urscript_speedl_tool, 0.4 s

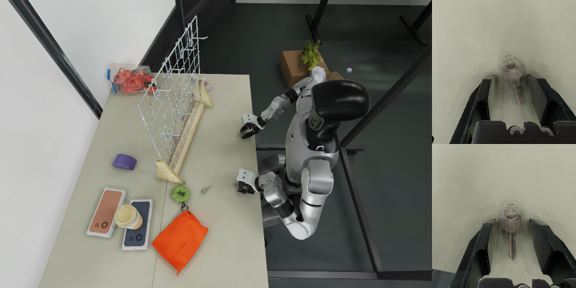R 133 873 588, -68 72 -14, -14 5 99, 36. L 102 873 326, -58 79 22, 33 -2 94, 37. Camera 885, 0 85 52, 100 0 0

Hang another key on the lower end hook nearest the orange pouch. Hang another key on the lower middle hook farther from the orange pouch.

speedl(in_tool([0.003, 0.001, 0.000, 0.00, 0.02, 0.01]), a=5) # right
rq_move(167) # right
speedl(in_tool([-0.003, 0.000, 0.001, 0.00, -0.02, 0.00]), a=5) # left
rq_move(167) # left
